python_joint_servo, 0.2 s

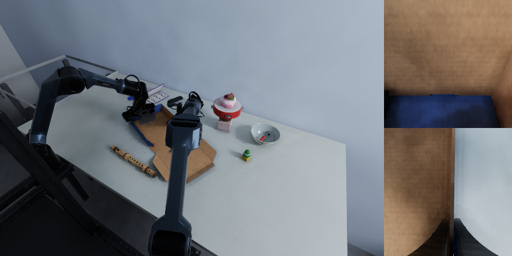R joints 24 145 -117 35 49 -62, 486 20 22, 18 54 -82, 93 -37 -3, 3. L joints -26 127 -88 29 62 73, 412 213 21, 15 38 -91, -92 40 1, 100. Camera -109 -429 657, 63 39 -67, 52 -85 0
right.servo_j([0.411, 2.527, -2.044, 0.605, 0.862, -1.082])
right.gripper.move(0.003)
left.servo_j([-0.460, 2.216, -1.534, 0.515, 1.088, 1.272])
left.gripper.move(0.100)

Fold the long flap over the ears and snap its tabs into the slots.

right.servo_j([0.399, 2.548, -2.068, 0.591, 0.912, -1.112])
right.gripper.move(0.000)
left.servo_j([-0.455, 2.196, -1.510, 0.481, 1.103, 1.246])
